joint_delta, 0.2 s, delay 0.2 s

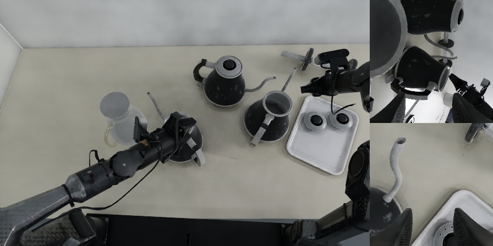R joints -17 104 -81 21 48 -41, 439 -378 170, 44 11 -89, 23 -97 -1, 41. L joints -50 73 -39 -69 -3 -30, 259 20 238, 61 -64 -47, 42 -25 87, 46. Camera 4 -2 869, 40 4 -92, 3 -100 -3

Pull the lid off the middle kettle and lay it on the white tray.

R607472483413476692501 L649588364446672612501
